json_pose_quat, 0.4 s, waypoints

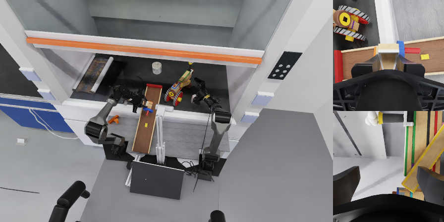R 452 -143 183, 74 66 9, 7 6 -100, 85. L 229 154 165, 29 -51 -81, -91 10 -39, 31. Camera -461 -101 1108, 57 10 -82, 17 -98 1
{"right": {"position": [0.452, -0.143, 0.183], "rotation": [0.674, -0.615, 0.275, -0.304], "gripper": 0.085}, "left": {"position": [0.229, 0.154, 0.165], "rotation": [0.050, 0.598, -0.739, 0.306], "gripper": 0.031}}

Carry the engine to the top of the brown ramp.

{"right": {"position": [0.461, -0.161, 0.145], "rotation": [0.645, -0.633, 0.300, -0.305]}, "left": {"position": [0.242, 0.162, 0.168], "rotation": [-0.015, 0.552, -0.781, 0.291], "gripper": 0.016}}
